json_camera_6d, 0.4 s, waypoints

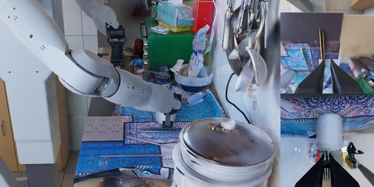R 116 31 1594, 7 -3 100, -100 -3 7, 13. L -108 -97 1879, 1 91 42, -3 -42 91, 15. Camera 809, 0 -91 -42
{"right": {"position": [0.116, 0.031, 1.594], "rotation": [-0.029, 0.999, 0.033, -0.997, -0.031, 0.066], "gripper": 0.013}, "left": {"position": [-0.108, -0.097, 1.879], "rotation": [-1.000, 0.019, -0.022, -0.028, -0.420, 0.907], "gripper": 0.015}}

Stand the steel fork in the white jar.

{"right": {"position": [0.116, 0.032, 1.597], "rotation": [-0.022, 0.999, 0.031, -0.998, -0.024, 0.063], "gripper": 0.000}, "left": {"position": [-0.108, -0.096, 1.877], "rotation": [-1.000, 0.017, -0.025, -0.030, -0.422, 0.906], "gripper": 0.015}}
